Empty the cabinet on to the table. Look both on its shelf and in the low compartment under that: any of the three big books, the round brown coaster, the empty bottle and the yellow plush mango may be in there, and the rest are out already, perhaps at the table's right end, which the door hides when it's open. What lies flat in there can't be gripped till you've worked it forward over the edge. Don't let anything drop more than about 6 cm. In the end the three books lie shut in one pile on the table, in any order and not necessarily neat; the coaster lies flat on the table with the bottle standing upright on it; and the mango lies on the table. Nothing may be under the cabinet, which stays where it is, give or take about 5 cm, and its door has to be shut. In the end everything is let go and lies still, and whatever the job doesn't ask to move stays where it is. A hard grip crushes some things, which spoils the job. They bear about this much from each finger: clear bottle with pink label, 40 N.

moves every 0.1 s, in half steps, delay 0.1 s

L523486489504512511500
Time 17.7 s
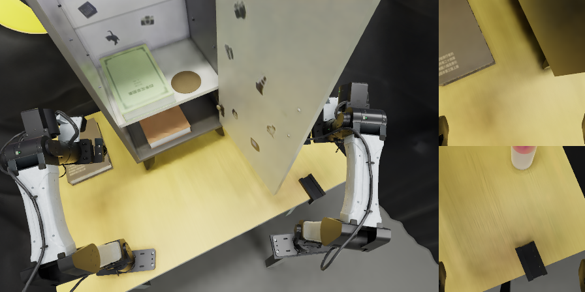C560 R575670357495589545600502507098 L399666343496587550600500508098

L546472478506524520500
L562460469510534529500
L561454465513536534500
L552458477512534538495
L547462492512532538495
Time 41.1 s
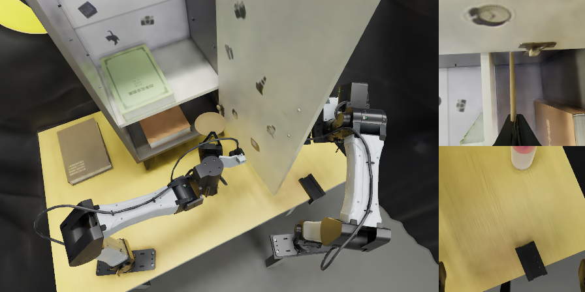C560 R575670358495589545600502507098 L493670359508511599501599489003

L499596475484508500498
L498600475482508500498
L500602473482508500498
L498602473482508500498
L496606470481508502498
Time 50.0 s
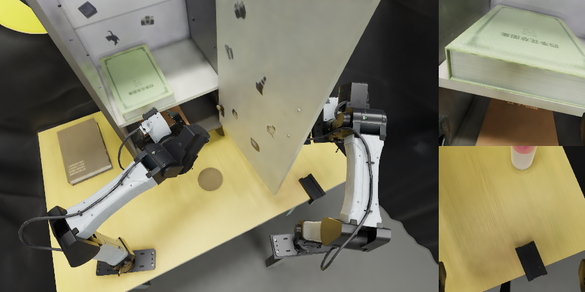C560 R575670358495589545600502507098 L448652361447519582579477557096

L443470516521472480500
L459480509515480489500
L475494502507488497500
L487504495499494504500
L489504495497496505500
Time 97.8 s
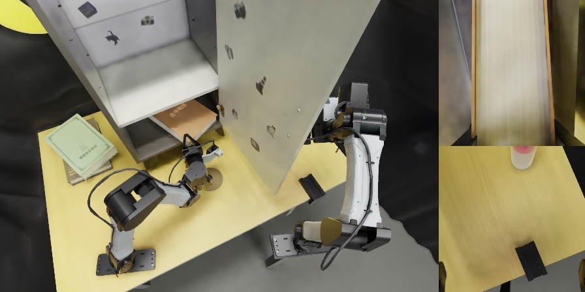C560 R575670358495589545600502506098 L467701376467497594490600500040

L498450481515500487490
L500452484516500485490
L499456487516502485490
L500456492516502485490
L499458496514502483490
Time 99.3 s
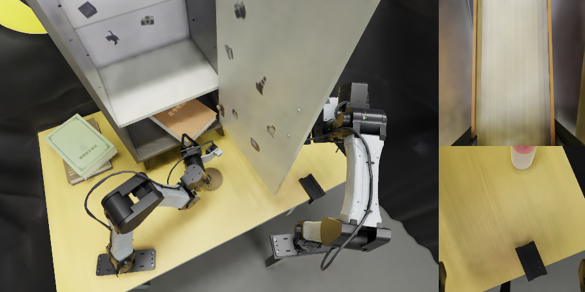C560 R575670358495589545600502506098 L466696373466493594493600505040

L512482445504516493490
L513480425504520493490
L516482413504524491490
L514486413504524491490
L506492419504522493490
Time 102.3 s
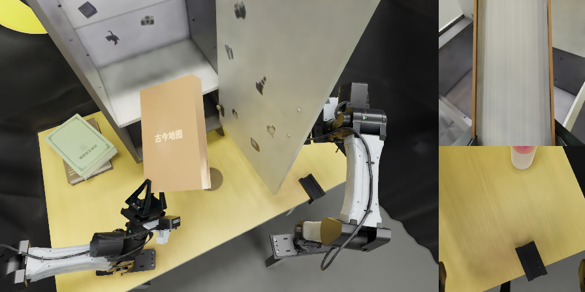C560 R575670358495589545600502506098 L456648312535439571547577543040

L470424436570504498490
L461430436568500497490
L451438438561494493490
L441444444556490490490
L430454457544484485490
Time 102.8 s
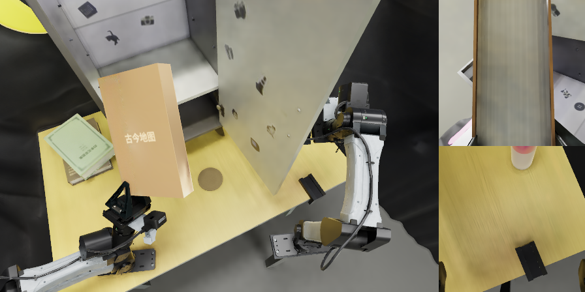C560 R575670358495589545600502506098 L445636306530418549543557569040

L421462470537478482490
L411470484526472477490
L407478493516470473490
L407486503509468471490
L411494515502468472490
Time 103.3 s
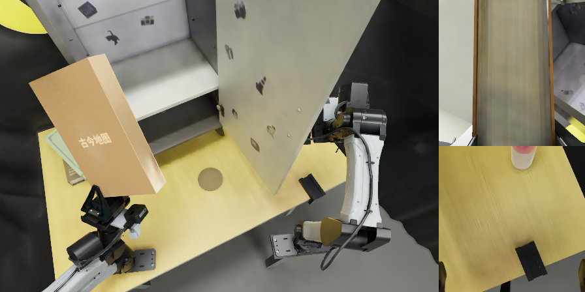C560 R575670358495589545600502506098 L431631304515410541532544584040

L415504530496468474490
L421514550487468477490
L428528572476470480490
L430538591466470480490
L430550609457472482490
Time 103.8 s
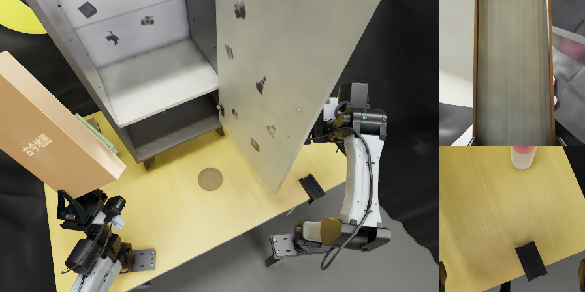C560 R575670358495589545600502506098 L414629302493407535516534593040

L425560620451472481490
L442558612453482483490
L437566613451484483490
L432572612449482482490
L437566598454482485490
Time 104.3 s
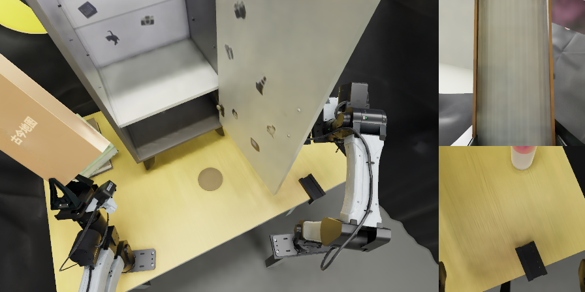C560 R575670358495589545600502506098 L405632311482412544504544590040

L428574601451480483490
L422582599449480482490
L431574587455482484490
L428576580455482484490
L430574572458484486490
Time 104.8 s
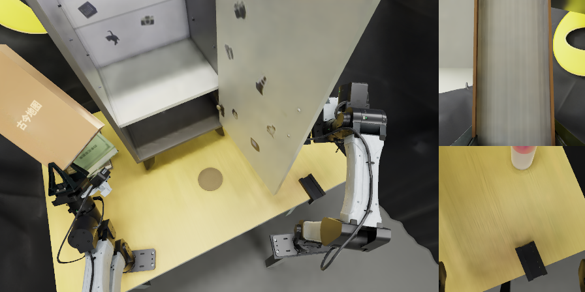C560 R575670358495589545600502506098 L394643326473428564498567575040

L439558552470484489490
L438556547471484491490
L441552544473484494490
L451530526482484498490
L451526526484484500490
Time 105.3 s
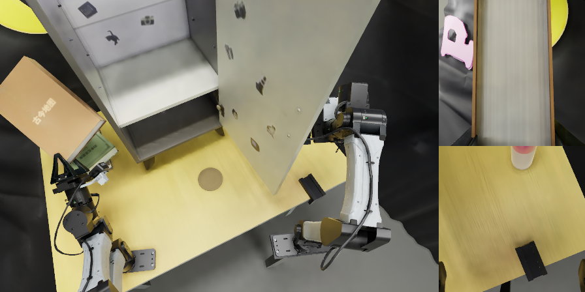C560 R575670358495589545600502506098 L385659338467451581500585552040

L451522526483484504490
L458500515492484508490
L455498516491484510490
L452494520491484514490
L458472513500486518490
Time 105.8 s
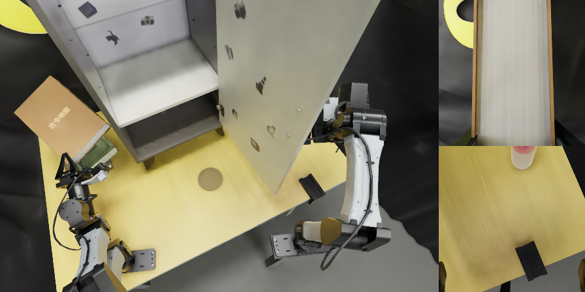C560 R575670358495589545600502506098 L381674344466473590506595531040

L453470518499486520490
L450468521499488524490
L455450518504488528490
L448452519504488528490
L447452519504488528490
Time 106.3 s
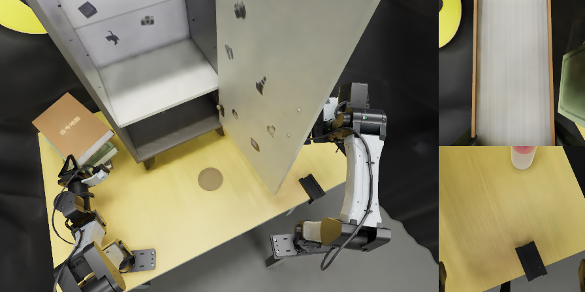C560 R575670358495589545600502506098 L376688349467494594510599510040

L444452520504488528490
L454440514510488527490
L456440513512488527490
L456440513514490528490
L455438516514492528490
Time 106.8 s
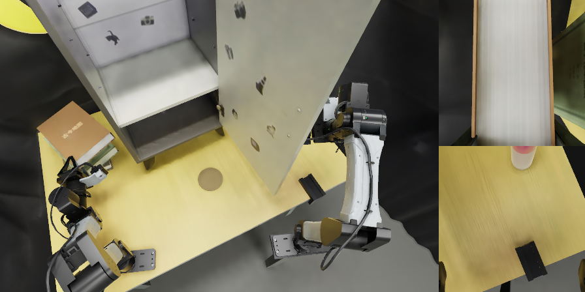C560 R575670358495589545600502506098 L372695351468505595511599499040

L456436515514492528490
L460432515516490528490
L462430516518492529490
L462432516518492529490
L460434515516492528490
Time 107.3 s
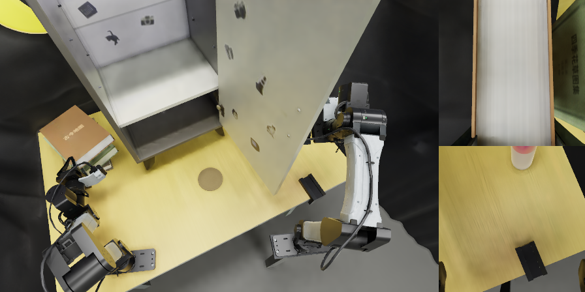C560 R575670358495589545600502506098 L369699352469510594512599493040

L460432515516492528490
L462428514518492529490
L464424512520492529490
L469422511522492528490
L469422511522492528490
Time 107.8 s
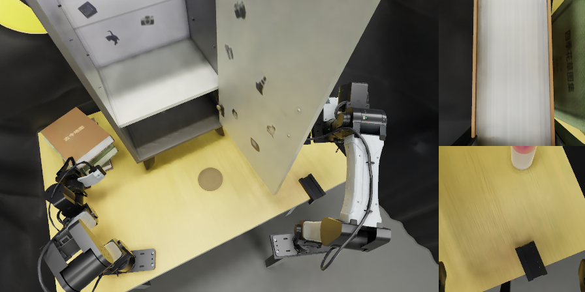C560 R575670358495589545600502506098 L368701353469513594512599491040

L469422511522492528490
L469422511522492528490
L471424510522492528490
L479426503523492526490
L485432501523494524490
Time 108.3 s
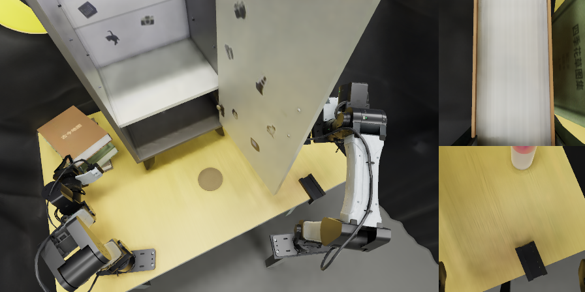C560 R575670358495589545600502506098 L365699354467512594509599491040

L492436500522496521490
L496436501522498521490
L500434502524500522490
L500432502524500522490
L502432502524500522490
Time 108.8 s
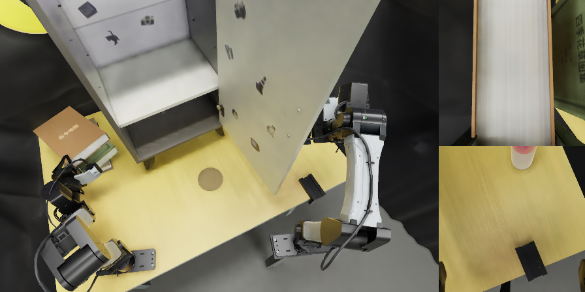C560 R575670358495589545600502506098 L364700354465513593509599490040

L502432502524500522490
L499452504521500517490
L499470504517502514490
L499486504514502511490
L501494504514502509490
L502496502514502509490
L502512500509500506490
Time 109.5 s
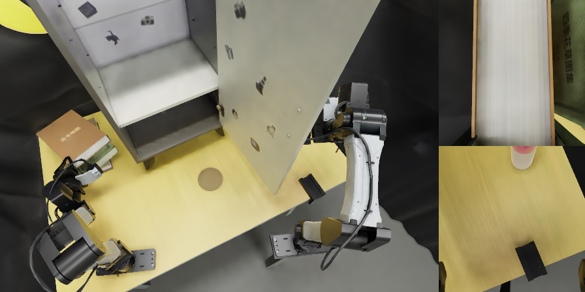C560 R575670358495589545600502506098 L363704355465515592511599488040

L507522495506500501490
L508532492500500498490
L510532490501500496514
L513532489
L514546485492500492532
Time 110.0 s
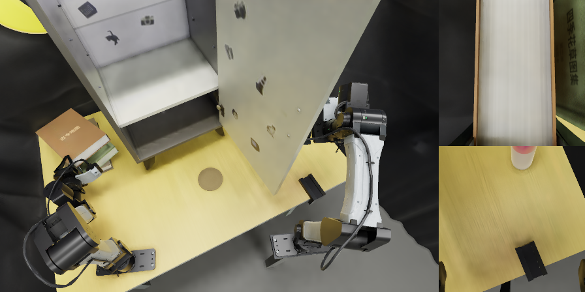C560 R575670358495589545600502506098 L362703356465510593507599492048

L516580483480500481521
L519608482459500472511
L521622480446500467500
L521622480438500467500
L523618479433500468500
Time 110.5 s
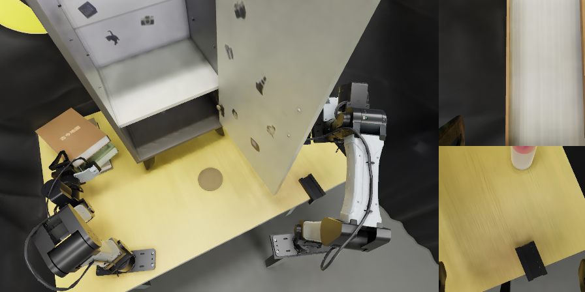C560 R575670358495589545600502506098 L361701357465512593506599489075

L523618479429500468500
L530620478427500467500
L536616469431502468500
L545616457435504469500
L553624430442504468500
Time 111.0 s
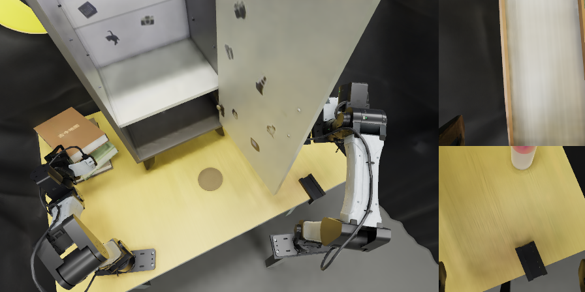C560 R575670358495589545600502506098 L359698360464530588508595471075

L551630430448502468500
L547630439454502467500
L542634450458502468500
L539632454460502468500
L545624436458502468500
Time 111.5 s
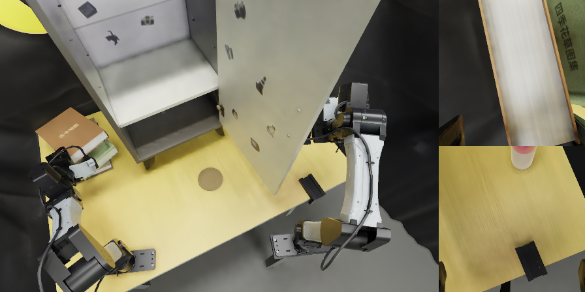C560 R575670358495589545600502506098 L362699357466538586509593463075

L545622436460502468500
L548606425462500469500
L551588421463500471500
L548544425469500474500
L544514432471500473500
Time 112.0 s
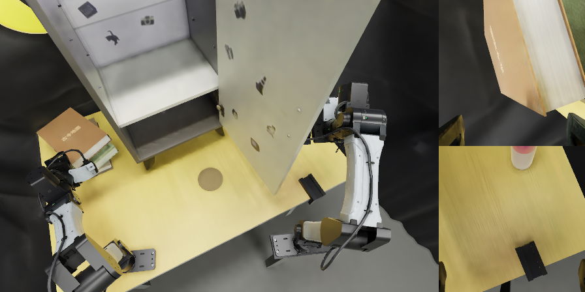C560 R575670358495589545600502506098 L363695351464538585507592462075

L541564444463502463500
L541626454455502455500
L539682462446502447500
L539690466446502447500
L536682467448502449500
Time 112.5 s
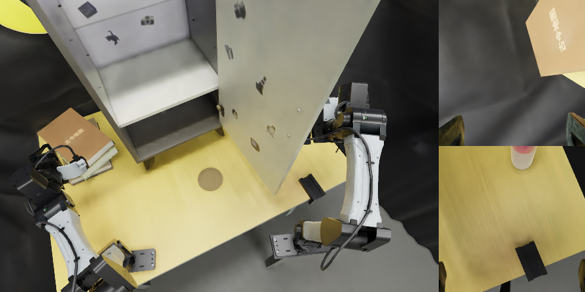C560 R575670358495589545600502506098 L364677347461528587500595469075

L536676467451502452500
L536664467455502455500
L536636467461502463500
L531596472470502471500
L524566477476500478500
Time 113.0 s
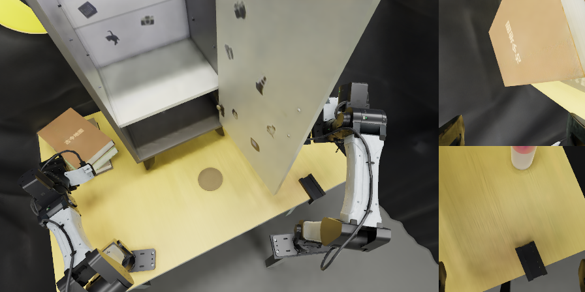C560 R575670358495589545600502506098 L366692346466544583512590457075

L521550480482500481500
L516540483485500484500
L513532487489500487500
L510520492492500492500
L505512495495500495500
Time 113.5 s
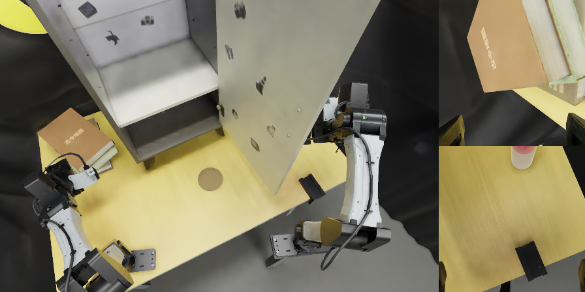C560 R575670358495589545600502506098 L368698344469552579518585451075

L502506498
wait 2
L500496502
L500496502
L500496502
L498496502
L498496500
L498496500
L500496502
R485500505505484505486 L500496502
R467502509510470510486 L498496502
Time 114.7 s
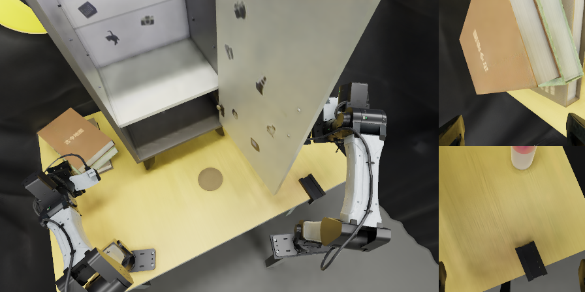C560 R575670358495589545600502507095 L369700343471555578520584449075

R452502512515456516478 L498496500
R445500514519448517485 L500496502
R444492514525446518478
R439490515527444518486 L500496502
R442490511527444518479
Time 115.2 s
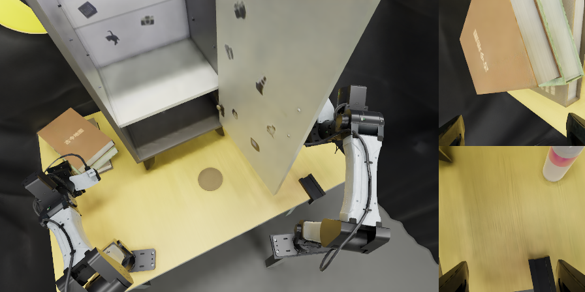C560 R568672359476585546595510530061 L369700343471555578520584449075

R442492509527446518485
R445494506526448520478
R446496504526450520485
R446494502528450521478
R446494502528450521485
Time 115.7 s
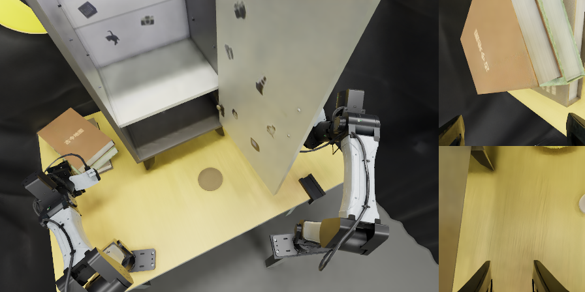C560 R559673361454576545580515557027 L369700343470554579519584449075

R449494501528452521483
R449496499528452523490
R449500499528452523500
R449504497527454525500
R449506497527454525500
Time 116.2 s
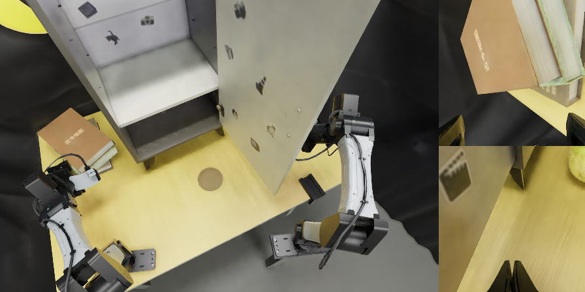C560 R551675361435564539560513579004 L369700343470554579519584449075

R448506494527454527500
R448504494527454527500
R445506490528456529500
R443508489526456529500
R445508488526460530500
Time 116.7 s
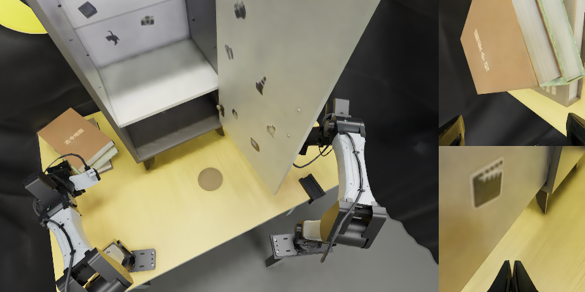C560 R544678360419551529538508592004 L369700343470554579520584449075

R447506490522466528500
R447508488517474526500
R445502488510484521500
R446496486505492515500
R447484482504502511500
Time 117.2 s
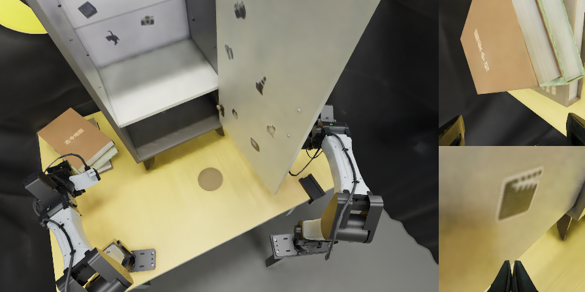C560 R534683359410539519522502598004 L369700343470554579520584449075

R448476478502508509500
R449478482500514508500
R451486489499520506500
R443488491496524507500
R442486495497530505500
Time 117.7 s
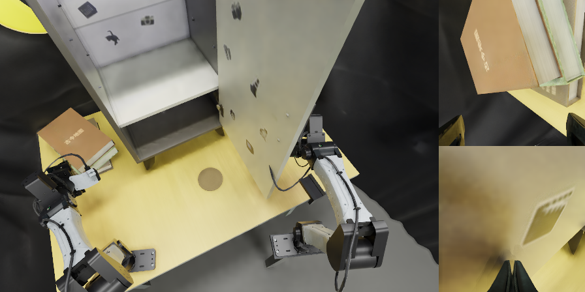C560 R524682353410537524526500597004 L369700343470554579520584449075

R435486498499534506500
R428486500500536508500
R423486505500536508500
R420486509500536508500
R420486517502536509500
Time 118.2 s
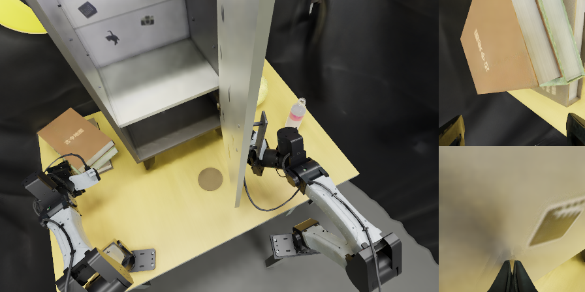C560 R508682348414537535538500593004 L369700343470554579520584449075

R421486523502538509500
R444488528502532509500
R443486532505532507500
R437476535506530510500
R441468532508526510500
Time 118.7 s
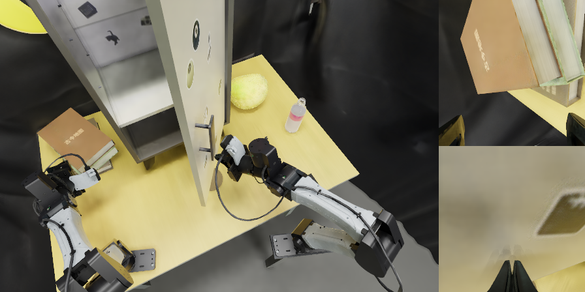C560 R494685347420540545550501587004 L369700343470554579520584449075

R435464534508524512500
R426464537508524512500
R441462534508520512500
R439466535508520512500
R438466539508520510500
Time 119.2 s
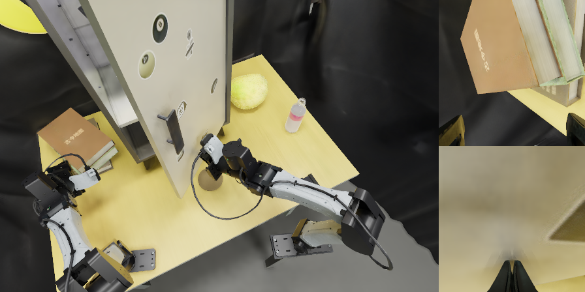C560 R481687351426541553558500582004 L369700343470554579520584449075

R431466544508522510500
R430470548506522510500
R438472547506520512500
R444472547506520512500
R451472546506518510500
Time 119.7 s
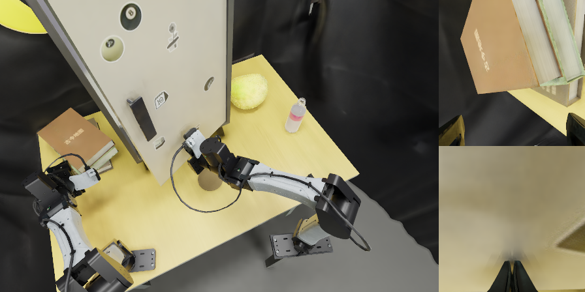C560 R469687357432541560565498576004 L369699343470554579520584449075

R455472545506518510500
R459474544506518510500
R464476539504516509500
R475482529505512507500
R478484526503510507500
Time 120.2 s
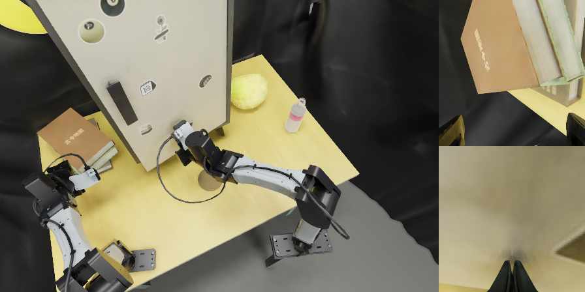C560 R461685365436539566571498570004 L369699343470554579519584449075

R479486522503510505500
R476486523503510505500
R483490519501508504500
R486494515502508502500
R486494515502508502500
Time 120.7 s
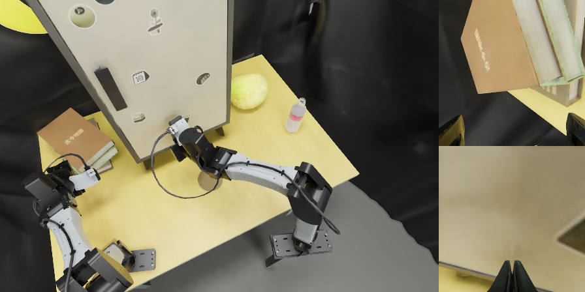C560 R458684369438538569574499567004 L369699343470554579519584449075

R483492519502508502500
R483494519502508502500
R486494515502506502500
R491496512502506502500
R494494509502506502500
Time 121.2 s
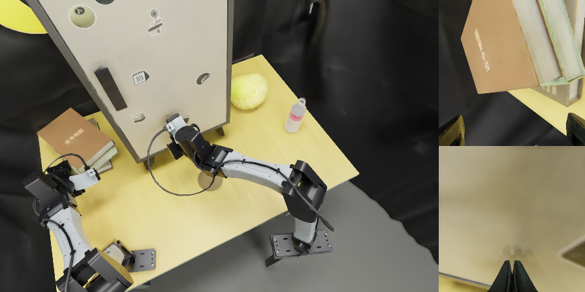C560 R456684371439538570575499566004 L369699343470554579519584449075

R496494507502506502500
R496494507
R494494507
R495494505
R495496503
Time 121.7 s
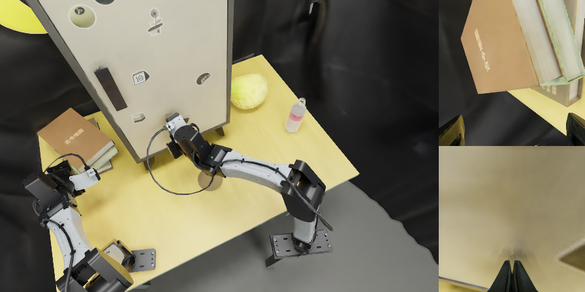C560 R456684372441538571576499565004 L369699343470554579519584449075

hold
hold
hold
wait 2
R527500488502504502500
R554502477502510502500
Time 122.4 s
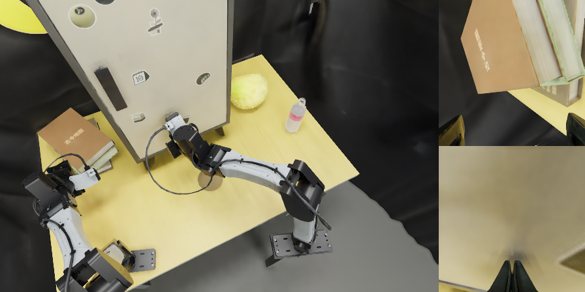C560 R455683372441537572577499564004 L369699343470554579519584449075

R563504473502510502500
R576488493505512507513
R580474516508514512513
R578480526508512512508
R583490539508514512515
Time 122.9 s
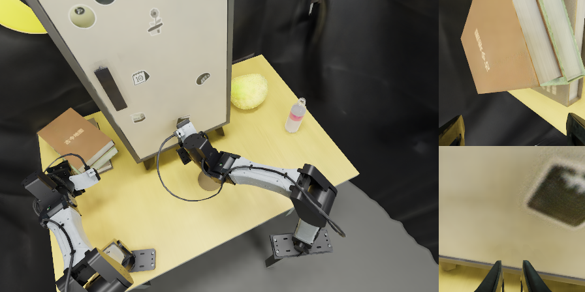C560 R466688369446539574580498560016 L369699343470554579519584449075

R585494542508514510515
R581494539508512510508
R582494535508510510515
R581492533510508510514
R584496529510508509508
